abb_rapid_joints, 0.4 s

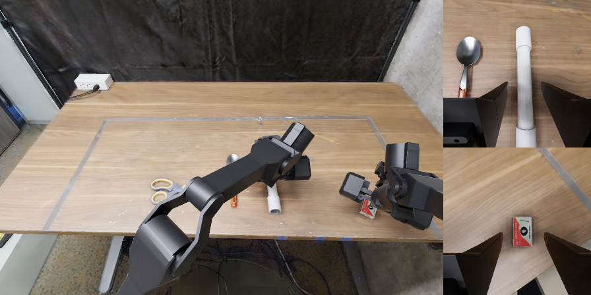R joints -14 95 55 -21 9 15, 364 -372 55, 42 -28 -86, -53 -85 1, 57. L joints -43 137 117 -40 -18 -40, 458 -106 63, 56 -9 -83, -1 -99 11, 46. Camera 23 19 632, 68 2 -73, 2 -100 -2
T_ROB_R: MoveAbsJ [-14.2,95.1,55.0,-21.3,9.4,15.4], vmax, fine, tool0;
T_ROB_R: g_MoveTo 57.5;
T_ROB_L: MoveAbsJ [-43.2,137.0,117.1,-40.5,-18.1,-39.5], vmax, fine, tool0;
T_ROB_L: g_MoveTo 45.9;

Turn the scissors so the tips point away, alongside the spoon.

T_ROB_R: g_MoveTo 57.7;
T_ROB_L: MoveAbsJ [-40.5,137.0,118.0,-44.6,-16.9,-28.6], vmax, fine, tool0;
